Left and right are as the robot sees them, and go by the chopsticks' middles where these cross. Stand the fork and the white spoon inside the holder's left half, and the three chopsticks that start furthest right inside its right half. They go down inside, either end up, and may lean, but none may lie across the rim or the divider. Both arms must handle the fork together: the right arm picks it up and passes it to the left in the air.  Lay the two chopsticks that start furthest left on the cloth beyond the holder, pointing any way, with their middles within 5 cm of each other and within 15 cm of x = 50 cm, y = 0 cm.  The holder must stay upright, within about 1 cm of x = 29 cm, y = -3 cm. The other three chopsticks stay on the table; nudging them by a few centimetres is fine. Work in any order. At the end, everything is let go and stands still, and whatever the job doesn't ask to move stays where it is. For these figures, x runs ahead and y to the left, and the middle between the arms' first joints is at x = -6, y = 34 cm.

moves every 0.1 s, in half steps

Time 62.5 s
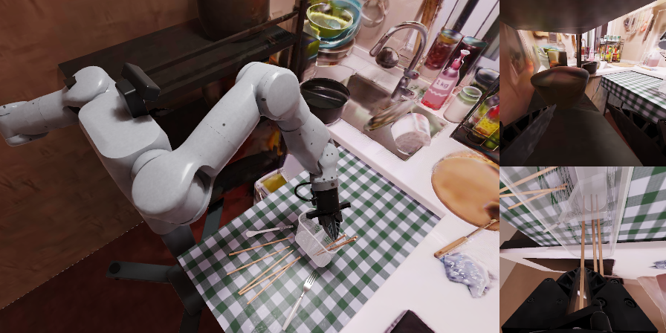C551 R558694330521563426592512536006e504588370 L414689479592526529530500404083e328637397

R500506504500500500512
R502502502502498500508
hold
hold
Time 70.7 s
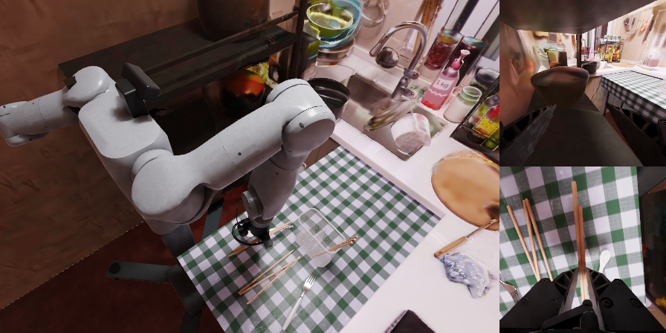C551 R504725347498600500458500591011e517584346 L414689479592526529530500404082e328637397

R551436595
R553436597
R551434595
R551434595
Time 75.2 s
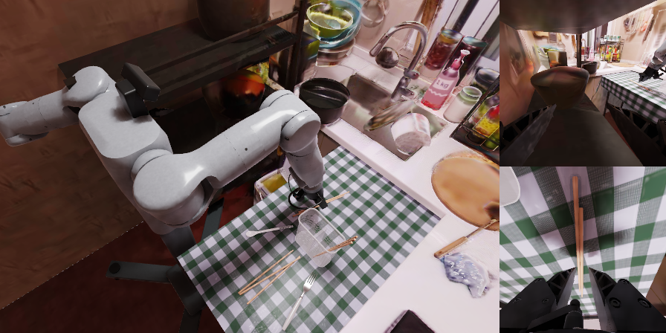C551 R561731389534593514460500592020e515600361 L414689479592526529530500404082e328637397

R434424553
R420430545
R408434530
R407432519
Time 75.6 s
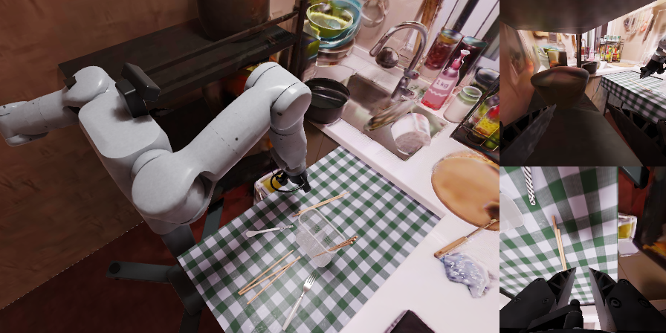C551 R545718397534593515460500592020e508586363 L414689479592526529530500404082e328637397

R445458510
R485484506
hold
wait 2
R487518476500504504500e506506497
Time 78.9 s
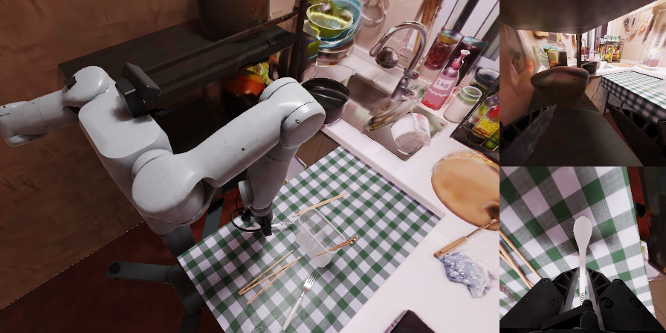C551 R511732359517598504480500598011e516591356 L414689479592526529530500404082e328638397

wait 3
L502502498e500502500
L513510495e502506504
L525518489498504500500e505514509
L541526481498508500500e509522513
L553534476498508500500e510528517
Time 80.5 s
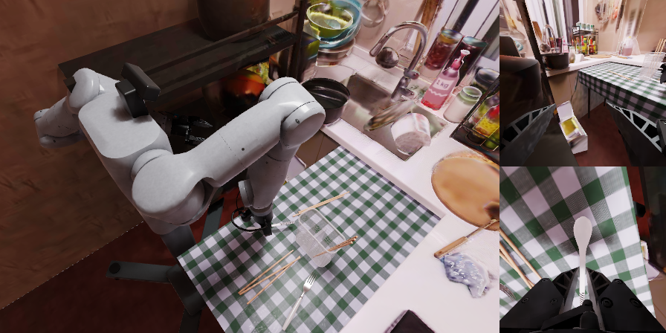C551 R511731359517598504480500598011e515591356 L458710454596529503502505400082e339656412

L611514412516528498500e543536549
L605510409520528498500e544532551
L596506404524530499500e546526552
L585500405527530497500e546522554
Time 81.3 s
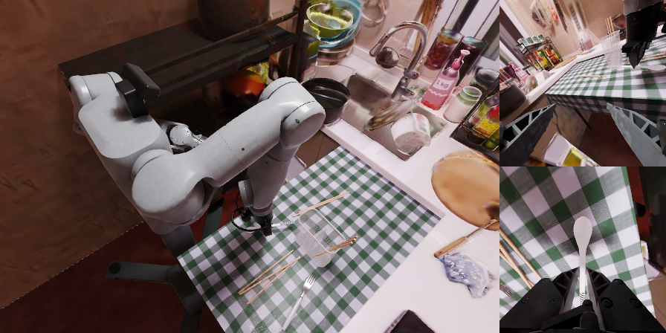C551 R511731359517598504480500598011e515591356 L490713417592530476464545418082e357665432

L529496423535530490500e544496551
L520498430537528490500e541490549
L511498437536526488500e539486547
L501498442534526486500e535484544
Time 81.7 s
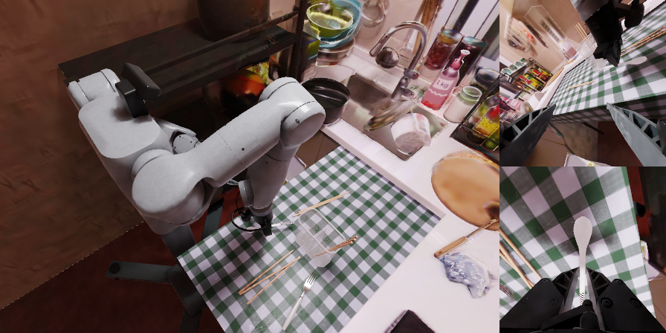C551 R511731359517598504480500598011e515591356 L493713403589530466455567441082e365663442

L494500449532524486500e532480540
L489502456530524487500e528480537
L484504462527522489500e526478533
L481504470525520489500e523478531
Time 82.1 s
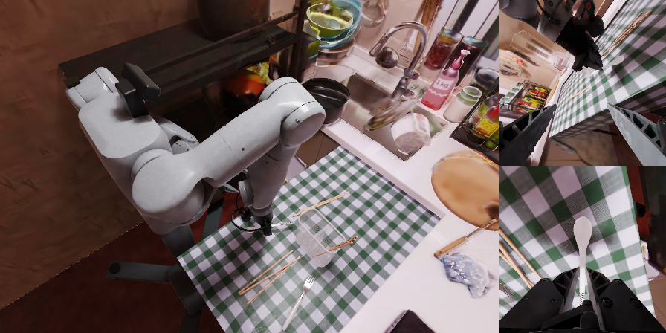C551 R511731359517598504480500598011e515591356 L491714394586530458455582465082e371659449

L479504473523518489500e519478526
L480504480519516488500e515480524
L480502484517516490500e512482519
L481504490515512494500e508482517
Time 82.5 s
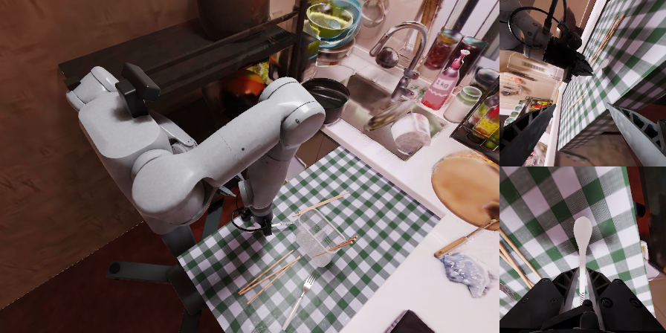C551 R511731359517598504480500598011e515591356 L487714390583529453458589482082e374655453

L483502492511508495500e507486513
L489502493507506495500e505490509
L494500497504504496500e504494504
L498502500e502498502
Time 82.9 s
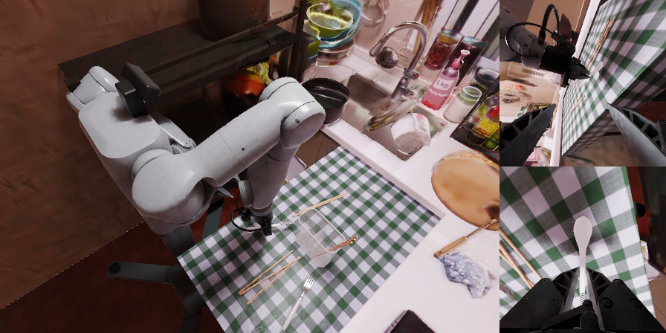C551 R511731359517598504480500598011e515591356 L485714388582529451460591487082e375653455

hold
hold
hold
hold
R508464499497498510490 L519472476500500500460
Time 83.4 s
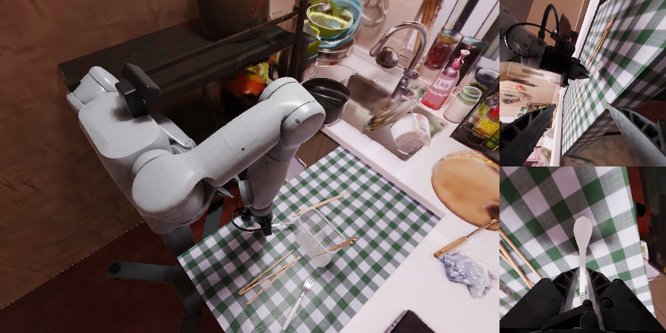C551 R510730359514599503479500598011e515589355 L485714388582530451460591488075e376654455

R514426500496496520490 L540444452500500502460
R539402509496496518490 L552422436498502498472
R543398509496498518490 L552422436498502496491
R547396513498498516490 L550424433
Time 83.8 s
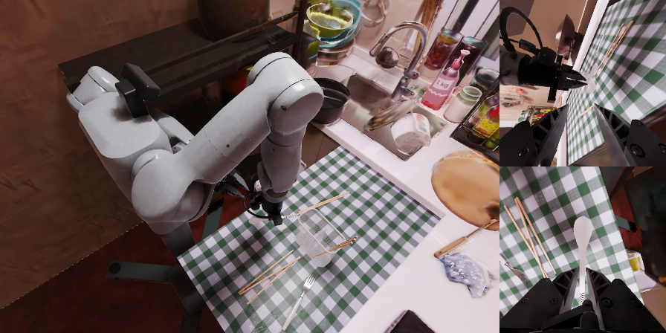C551 R514712359497600498476501597011e509572347 L494702376582531451459590489040e383658454

R547398511498496516490 L550422433
R541402513498496518490 L550422435
R535406512496498518490 L550422435
R522416515496498518490 L550424433
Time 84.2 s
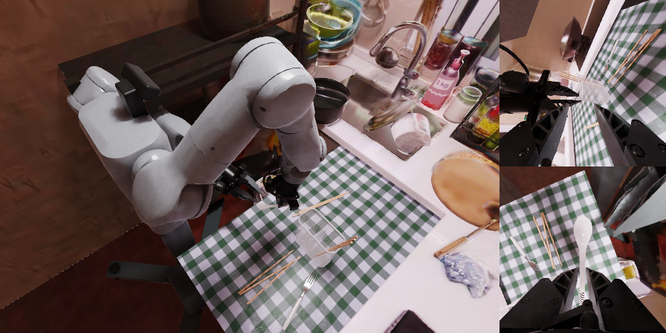C551 R519693361481598494472500596011e503563339 L504688364582531451459590488040e396664451

R514426518496496518490 L550422433
R509460511499498510490 L529450459498502498460
R509488505 L510478483498502498460
L500500500500500502475
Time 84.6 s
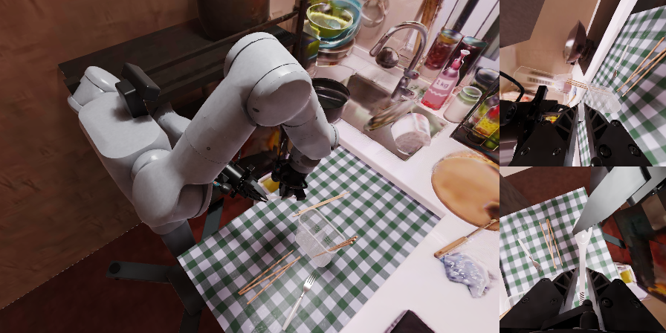C551 R520686362475597493471500596011e501561338 L509680357581530450459591488008e405666447

L502498500498500500492
L502498500498500500493
L502498500500500500493
hold
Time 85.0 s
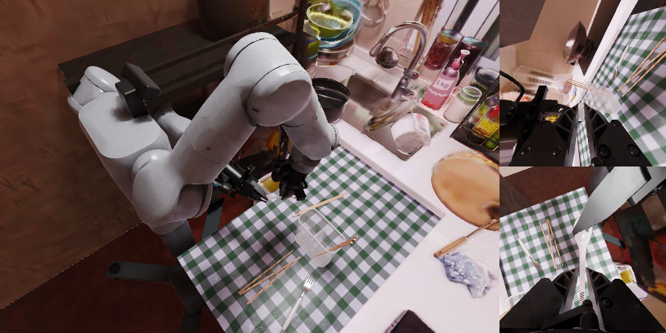C551 R520686362475597493471500596011e501561338 L509680357581530450459590488008e405666447

hold
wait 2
R500500502500500500514
R500500502500500500514
R500500500500500500510
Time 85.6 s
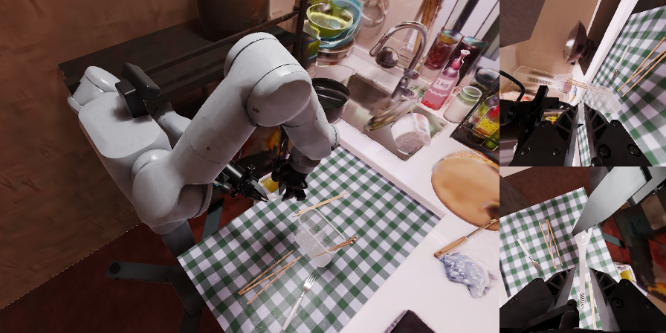C551 R520686362475597493471500596023e501560338 L509680357581530450459591488008e405666447

hold
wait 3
R508474503
R514446504
R513430477505486489500
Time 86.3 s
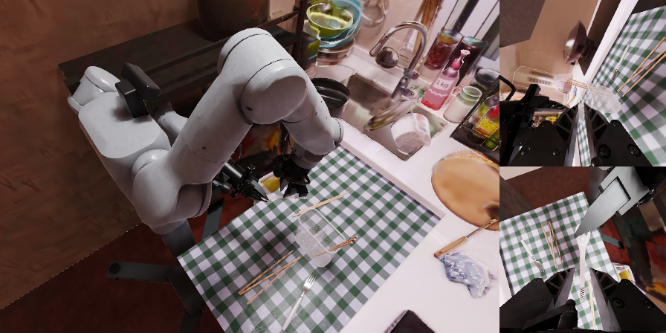C551 R521679361476597492469500595023e497558334 L509680357581530450459591488008e405666447

R502426448510472481500
R482428431516470482500e440462336
R477430423518470482500e429482315
R483458460515484492500
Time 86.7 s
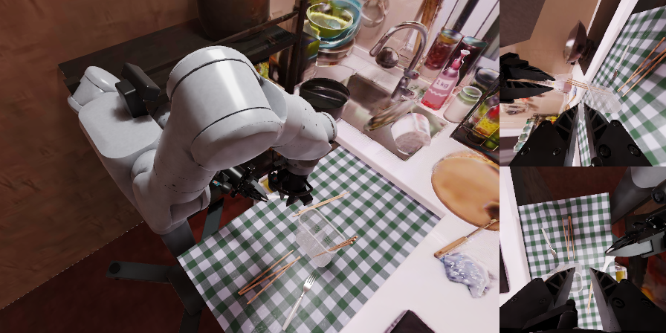C551 R519666347489599496449498586023e487551309 L509680357581530450459591488008e405666447

R492484497508498497500
hold
hold
hold
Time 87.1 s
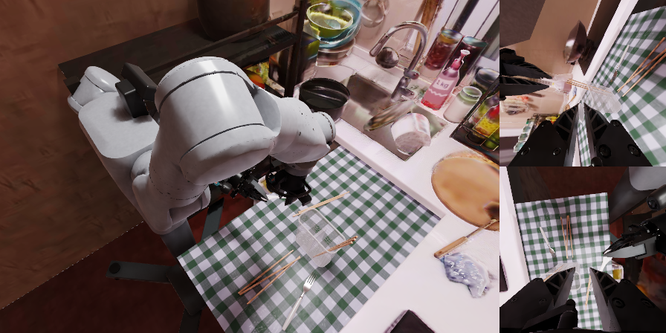C551 R518665347490599498449497586023e485551305 L509680357581530450459591488008e405666447

hold
R504502498e502502498
R515508496500500498500e509506495
R531516490503502494500e515510490
R544524483505502491500e520516482
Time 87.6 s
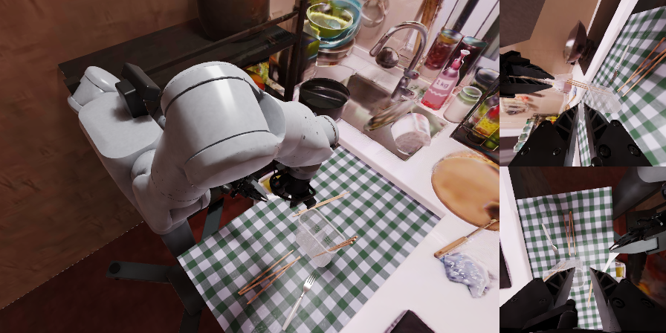C551 R523667345494600498449498586023e487553303 L509680357581530450459591488008e405666447

R553532474505502489500e527522477
R560542469505502489500e533528474
R567550461505502489500e539534472
R566558453505502489500e540538468
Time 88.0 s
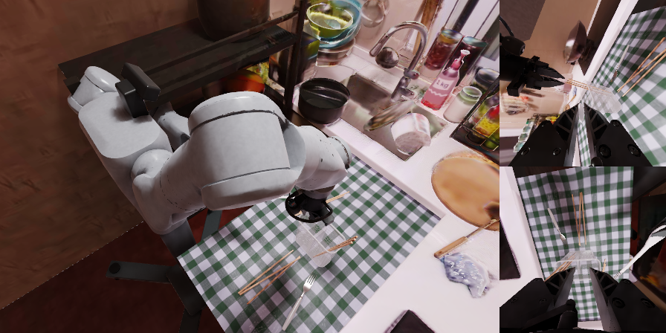C551 R537675337505600501449501586023e493558298 L509680357581530450459591488008e405666447

R565568445504500486500e540544466
R557576440503498488500e540550464
R546584435503494490500e539554462
R536590430503492490500e535558462
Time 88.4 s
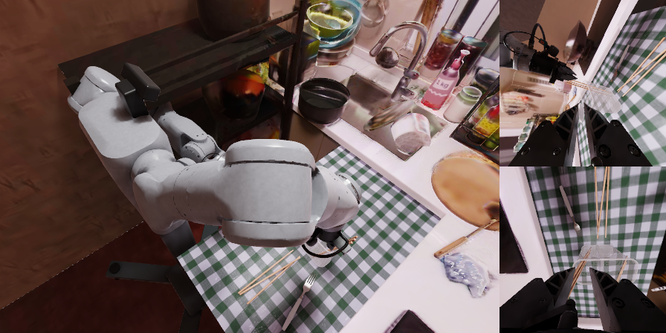C551 R550690324516599503445506583023e500568291 L509680357581530450459591488008e405666447

R520596430503490494500e531560461
R504598430500488496500e528562463
R487600434502484498500e522562464
R471598438502482502500e518562466
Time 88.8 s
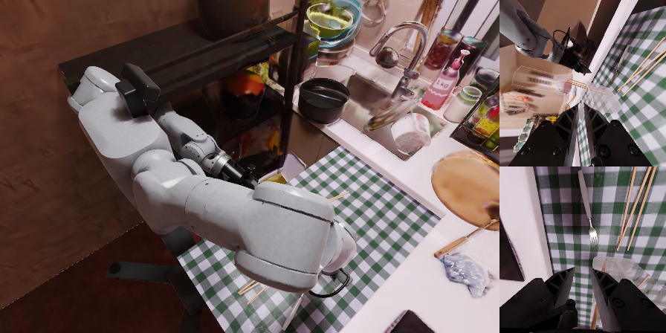C551 R552709311520598506435509576023e505579284 L509680357581530450459591488008e405666447

R459596441502482504500e514560469
R447590450503480506500e511558471
R439582457503480508500e507554475
R438572465503482508500e503548476
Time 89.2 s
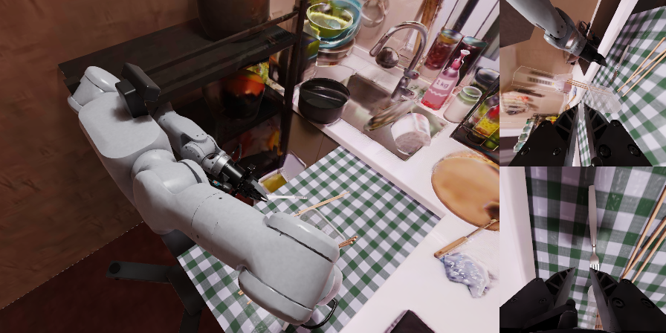C551 R543726301516598511424505565023e507590278 L509680357581530450459591488008e405666447

R439562471503484508500e502542480
R444548477503488508500e500534486
R456536483503492506500e499524490
R475522491504494504500e499516494
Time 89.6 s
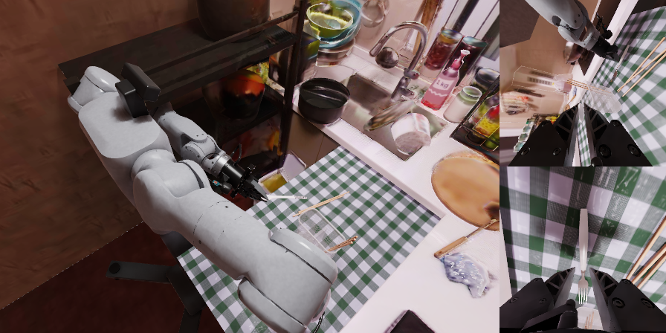C551 R533734297511598514418501558023e507596276 L509680357581530450459591488008e405666447

R489510495e500508498
R496502498
hold
hold
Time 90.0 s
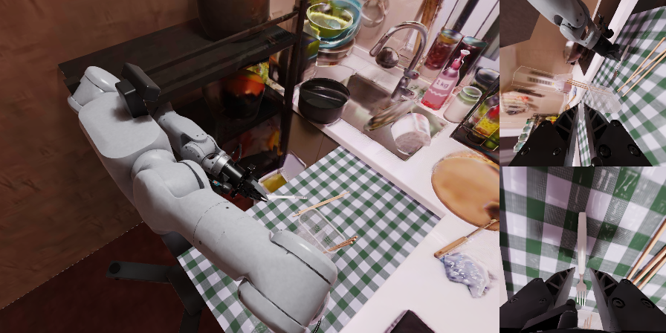C551 R533735296510598515418500557023e507596275 L509680357581530450459591488008e407666447

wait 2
L517480492491496511493
L532460484483492524493
L551442474481490526493
L560442469481490526493
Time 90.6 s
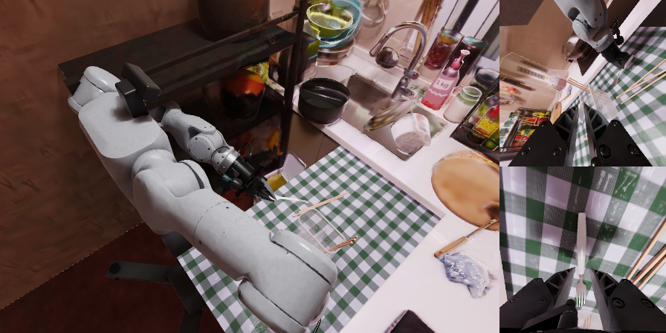C551 R532735296510598515418500557023e507596276 L516673353578539451444579475008e417667442

L562446469481490526493
L560450471481490526493
L553456474479492526493
L547460475479492528493
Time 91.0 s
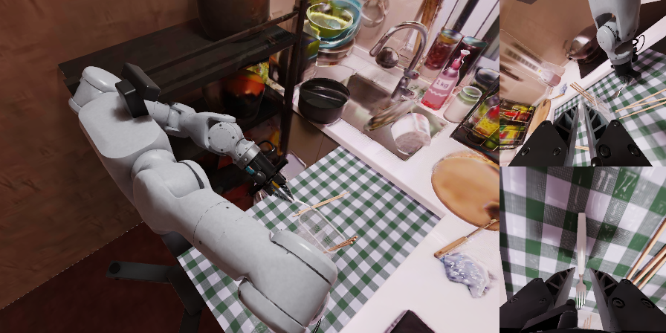C551 R532735296510598515418500557023e507596276 L527665347572548449431561461008e432666431

L538470482481490528493
L530474485481490528493
L534500500481490528493
L543518513481490528493
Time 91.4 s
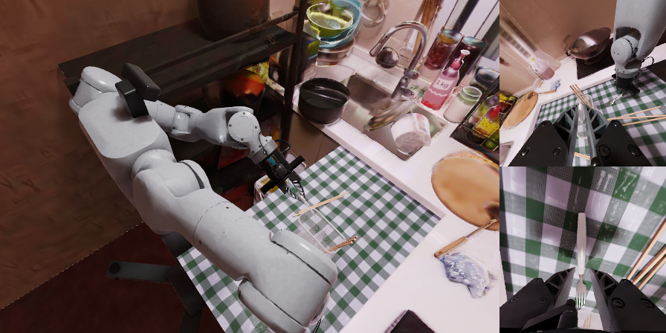C551 R532735296510598515418500557023e507596276 L534663345564555447424539449008e440664424

L546536521480490532493
L546538521480490530493e516500466
L546540521480490530493e516498466
L546542519478490530493
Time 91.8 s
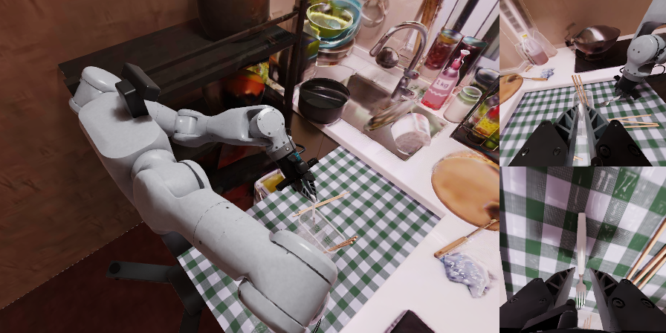C551 R532735296510598515418500557023e507596276 L543671350555560442422514439008e444663418

L546548523478490530493
L545550525480490530493
L526528515490494519493
L512536503497498506493
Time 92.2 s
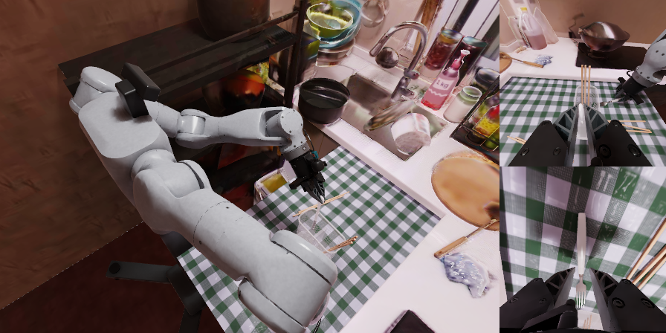C551 R532735296510598515418500557023e507596276 L550680353549562439424495435008e447661414

L505556494
L500562496
L501562494e492508501
L503568494e492508501
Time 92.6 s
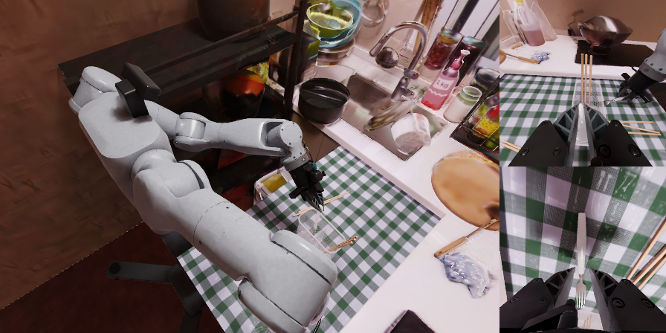C551 R532735296510598515418500557023e507596276 L551691352549562438424495435008e446663413

L500564502
L498532502500500502514
L500508500500500500513
L500500500500500500509
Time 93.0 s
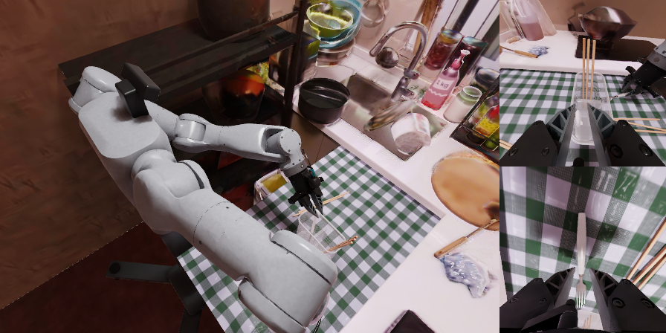C551 R532735296510598515418500557023e507596276 L551698352548562439425494435019e445664412

hold
hold
hold
L486482518
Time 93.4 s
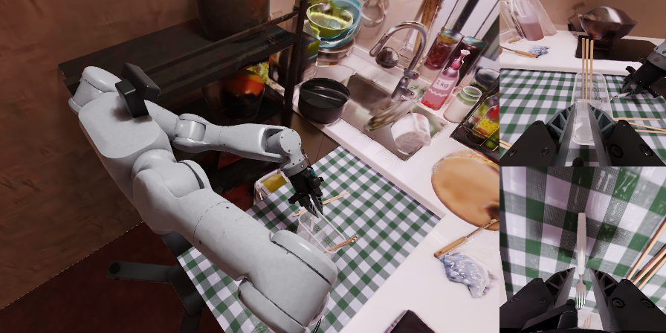C551 R532735296510598515418500557023e507596276 L550697352548563439424494435019e445664413

L472462537
L471460539504508484520
L473468527507516471520
L468476516510518469510
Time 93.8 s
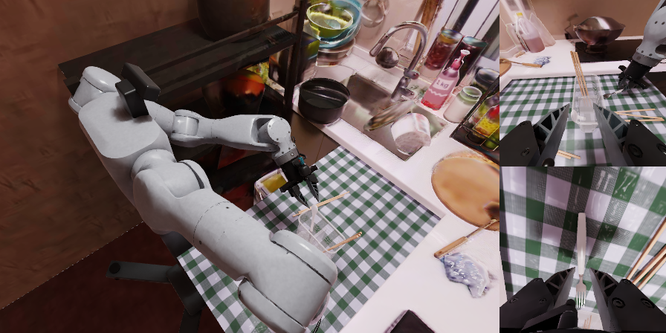C551 R532735296510598515418500557023e507596276 L544689358552558437420507441038e439666421

L467474510510520469500
L466474502510520467500
L466474498510518467500
L465476492510520469500
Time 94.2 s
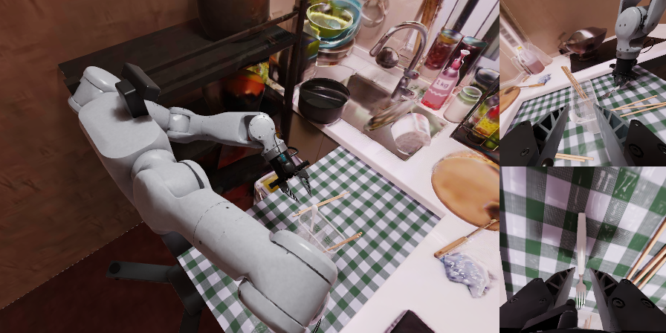C551 R532735296510598515418500557023e507596276 L538683358555549433417531454039e432669428

L465476490510520469500e470500533
L465478488510518469500
L465480486510518467500
L466480482510520467500
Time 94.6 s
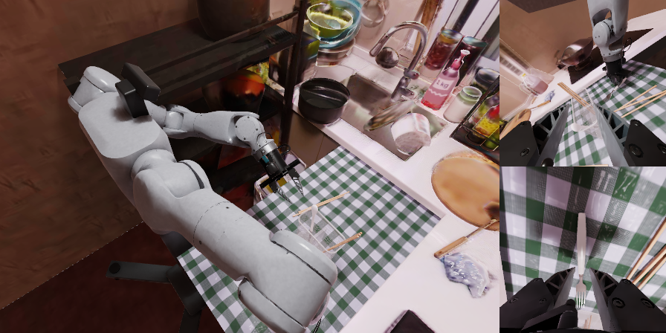C551 R532735296510598515418500557023e507596276 L531678355556540428421553468039e426669433

L464482480510520469500
L466482478510520469500
L466484478510520469500
L469484476510518469500
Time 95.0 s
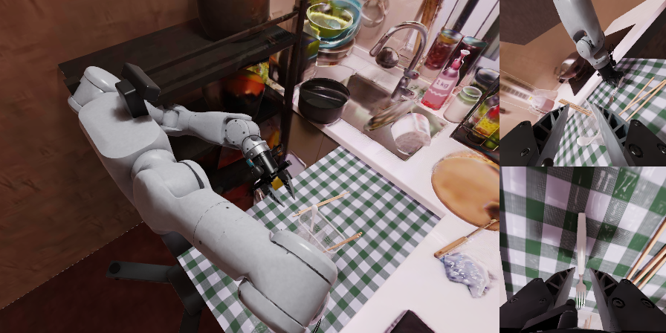C551 R532735296510598515418500557023e507596276 L524674350554532422433572484039e423669436

L469484474510518469500
L469486470510520469500
L471486470510520467500
L482492484504512480500
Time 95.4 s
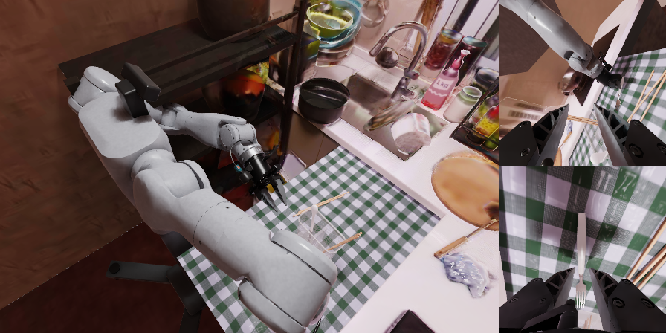C551 R532735296510598515418500557023e507596276 L518670344549525417450586496039e421669438

L486496484504510484500
L486494480506512481500
L484494480506512483500
L489494489503506488500
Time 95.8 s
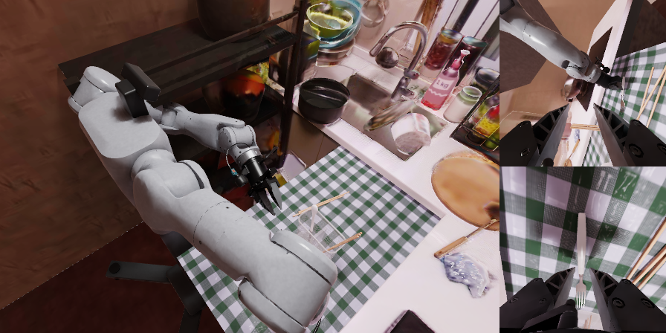C551 R532735296510598515418500557023e507596276 L516669341546522414460592502039e421668438

L493498489503506490500
L493500487503506490500
L495500487503506490500
L493498489503506490500
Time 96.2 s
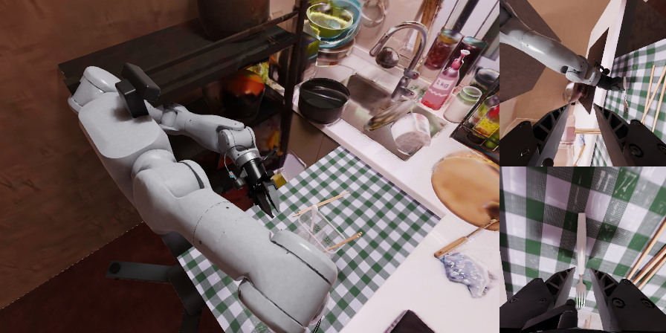C551 R532735296510598515418500557023e507596276 L514669338544521413467594506039e422668438

L495498491503504492500
L495498491503504492500
L495496489501506492500
L495498491501504494500
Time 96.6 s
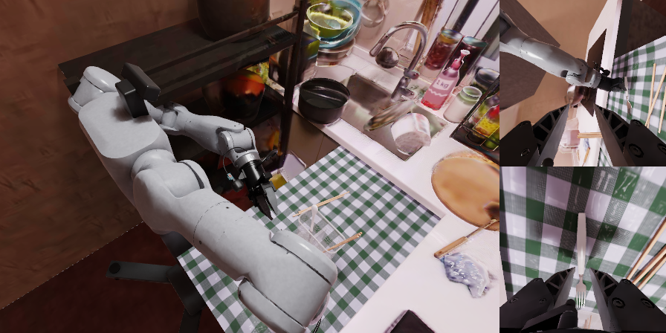C551 R532735296510598515418500557023e507596275 L513669337542520412472596508039e422668437

hold
hold
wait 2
R502512500
R502522498
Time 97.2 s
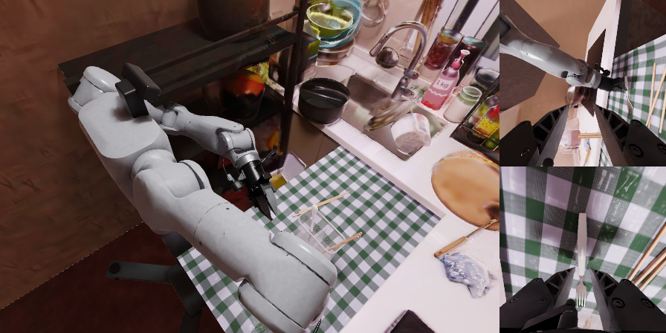C551 R533736296510598515418500557023e507598275 L513669336542520412473596508039e422668437

R502526500
R502522500
R502516500498502500500
R502508500498502500477
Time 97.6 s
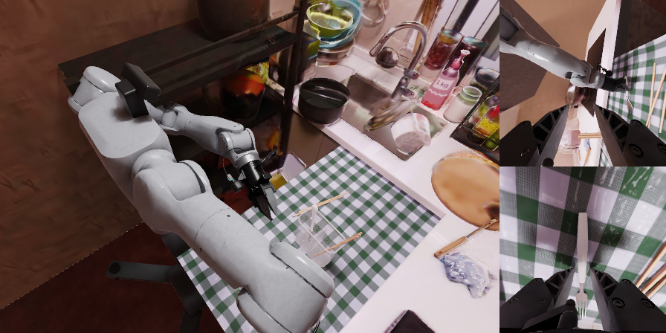C551 R533740296510599514418500558018e507602273 L513669336542520412473596508039e422668437

R502502502500500500477
R502500500500500500488
R502500500500500500488
R502500500500500500488
R502486500
R502472502
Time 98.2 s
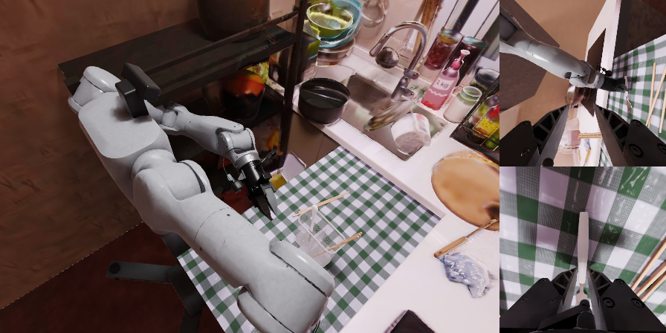C551 R533738296509599514418500558013e507600274 L513669336542520412473596508039e422668437

R502458500
R502450498
R504466498
R504488498
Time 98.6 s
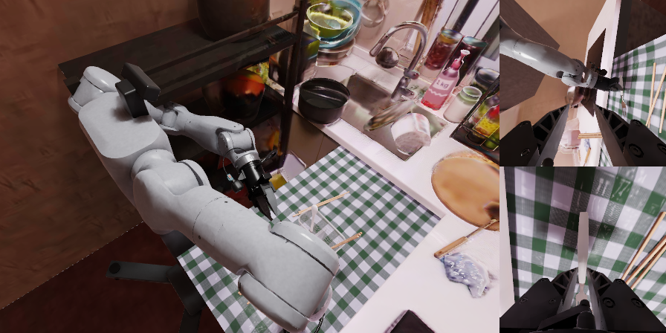C551 R533731296510599514418500557013e507592277 L513669336542520412473596508039e422668437

hold
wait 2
R498468504500516502490
R495438507497532506490
R501422512495534507490
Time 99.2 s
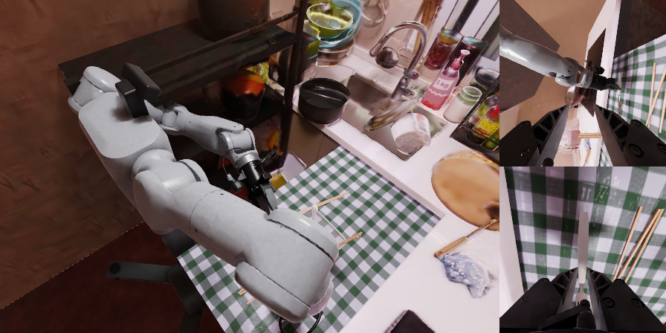C551 R531724297507599512429497570013e506585280 L513669336542520412473596508039e422668437

R502420516495534506490
R500422520497536506490
R497422524497536506490
R497424528495534506490
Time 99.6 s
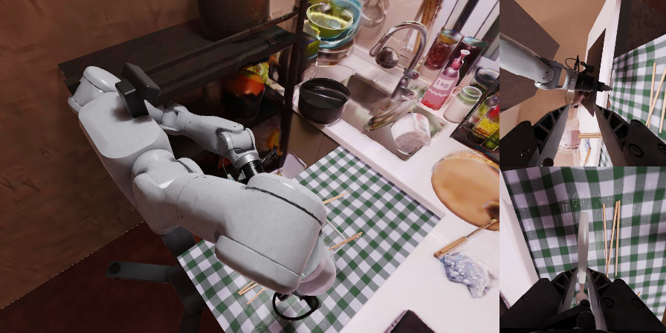C551 R529709302504600508452495587013e500573284 L513669336542520412473596508039e422668437

R496424536495534506490
R497426542497534506490
R497428544497534506490
R498432548497534506490
